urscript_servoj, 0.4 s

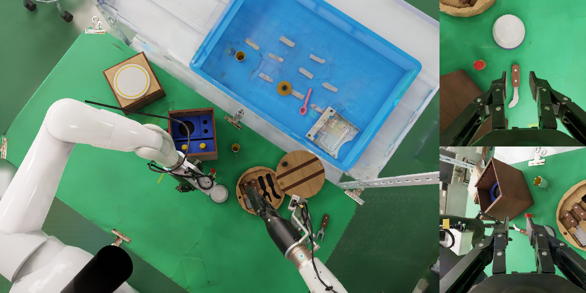R joints 95 -30 -70 51 -44 -78 66, 448 -174 220, 28 78 -56, 22 -62 -75, 26. L joints -123 79 114 -80 73 54 -63, 374 -13 90, 0 -28 -96, -100 -6 2, 32. Camera 329 -141 1539, 13 10 -99, 60 -80 0
servoj([1.6505, -0.5318, -1.2150, 0.8919, -0.7638, -1.3642, 1.1518]) # right
rq_move(185) # right
servoj([-2.1393, 1.3736, 1.9837, -1.3904, 1.2676, 0.9489, -1.0944]) # left
rq_move(168) # left

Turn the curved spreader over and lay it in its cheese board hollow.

servoj([1.6043, -0.5090, -1.1960, 0.8874, -0.7070, -1.3656, 1.1478]) # right
rq_move(181) # right
servoj([-2.0743, 1.3894, 1.9613, -1.3960, 1.3749, 0.9492, -1.1609]) # left
